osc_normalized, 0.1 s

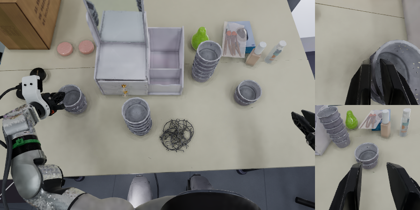R 267 -295 172, 87 32 -38, 27 -94 -19, 29. L 337 380 71, 74 -18 -65, 2 -96 29, 11. Camera 70 62 694, 37 2 -93, 5 -100 0

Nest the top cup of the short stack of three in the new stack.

[0.000, 0.000, 0.000, 0.000, 0.000, 0.000, 0.24, 0.000, 0.000, 0.000, 0.003, -0.001, 0.002, 1.00]
